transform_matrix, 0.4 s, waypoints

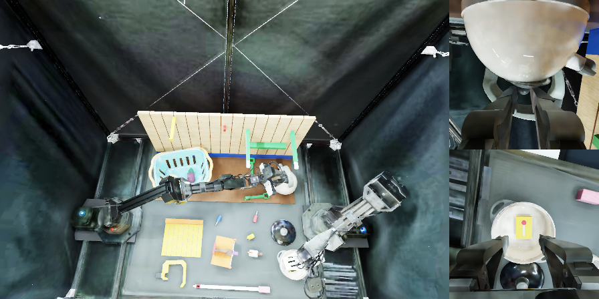R -169 -307 99, -21 -4 -98, -20 98 0, 43. L 205 -290 97, 23 -96 -15, 97 24 -3, 15. Camera -216 12 1228, 44 -1 -90, 2 -100 2
right matrix: -0.957 -0.204 -0.209 -0.169 -0.199 0.979 -0.041 -0.307 0.213 0.003 -0.977 0.099; gripper: 0.043
left matrix: -0.066 0.970 0.233 0.205 0.141 0.240 -0.960 -0.290 -0.988 -0.030 -0.152 0.097; gripper: 0.015

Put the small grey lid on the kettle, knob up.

right matrix: -0.957 -0.204 -0.208 -0.169 -0.200 0.979 -0.041 -0.307 0.212 0.002 -0.977 0.099; gripper: 0.044
left matrix: -0.017 0.987 0.157 0.211 0.154 0.158 -0.975 -0.274 -0.988 0.007 -0.155 0.094; gripper: 0.009
